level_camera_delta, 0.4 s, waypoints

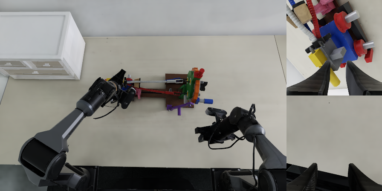R 217 896 159, -35 92 -16, 93 34 -11, 37. L -146 816 362, 3 90 44, -56 38 -74, 18. Camera 989, -4 93 37, 100 4 0

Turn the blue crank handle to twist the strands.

R483469530495551526501 L459486531488456469499
